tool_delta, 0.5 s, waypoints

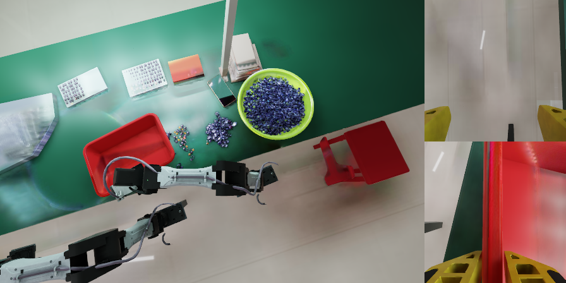R -316 819 12, -55 83 -3, -47 -28 84, 16. L -627 743 -278, -43 87 -25, -29 13 95, 69. Camera 956, 0 98 21, 100 0 0

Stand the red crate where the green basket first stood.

R569535551491504499484 L505500494500502499499
